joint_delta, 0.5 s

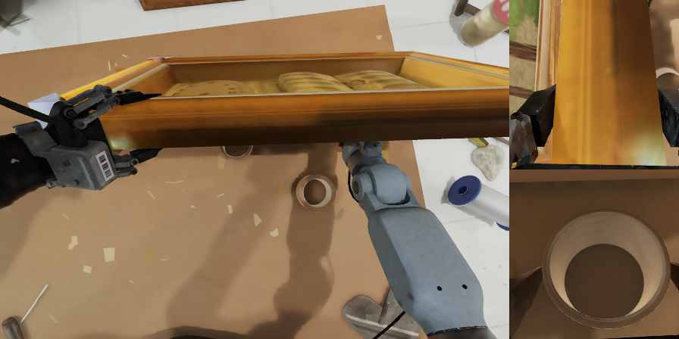R joints -27 83 -15 23 36 -6 -1, 683 -158 17, 70 15 -70, 21 -98 1, 101. L joints 56 -34 -15 -107 3 8 47, 515 194 367, 54 -56 -63, -81 -14 -57, 66. Camera 436 52 701, 8 0 -100, 13 -99 1

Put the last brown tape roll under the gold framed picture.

R419411517735520404562500 L500500500500500500500462
